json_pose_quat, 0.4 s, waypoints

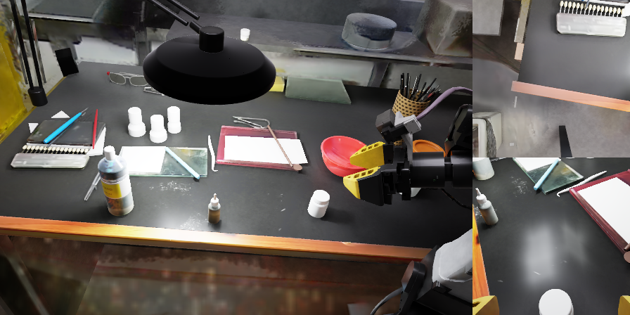R 237 -296 124, 50 77 -41, 82 -56 -5, 63. L 276 358 303, 45 0 -89, -1 -100 -1, 94. Camera -145 3 484, 75 -17 -63, -16 -98 8
{"right": {"position": [0.237, -0.296, 0.124], "rotation": [0.274, -0.748, -0.378, -0.471], "gripper": 0.063}, "left": {"position": [0.276, 0.358, 0.303], "rotation": [0.002, -0.973, 0.005, -0.233], "gripper": 0.094}}

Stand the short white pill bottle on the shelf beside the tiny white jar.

{"right": {"position": [0.220, -0.298, 0.078], "rotation": [0.243, -0.737, -0.363, -0.515]}}
